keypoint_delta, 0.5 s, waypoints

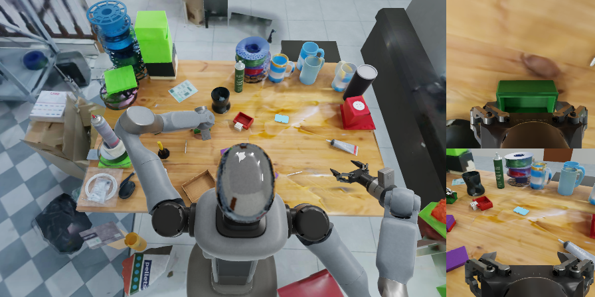R 493 1011 475, -30 60 74, 93 2 37, 103. L -135 1214 817, -13 87 48, -97 0 -25, 94. Camera 1229, -1 88 48, 100 1 0

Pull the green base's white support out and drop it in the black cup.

R491504510522495503442495487 L500490498539501511460500490
